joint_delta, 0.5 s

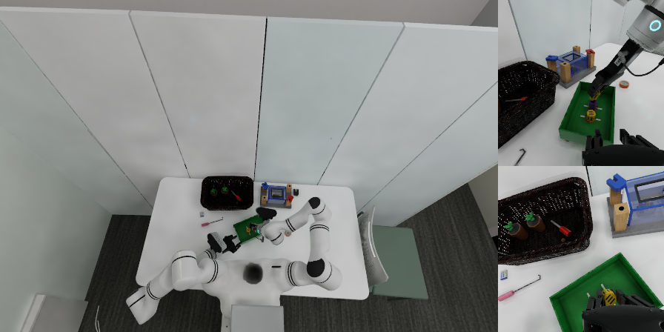R joints 78 97 6 111 -150 64 137, 291 -16 95, 41 23 -89, -3 -96 -26, 20. L joints 24 -86 -37 -117 -32 13 201, 202 77 112, 52 -60 -61, -76 -66 0, 29. Camera -141 22 1462, 50 1 -86, 3 -100 1

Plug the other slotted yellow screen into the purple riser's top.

R482516487489474505510480 L500500500500500500500499
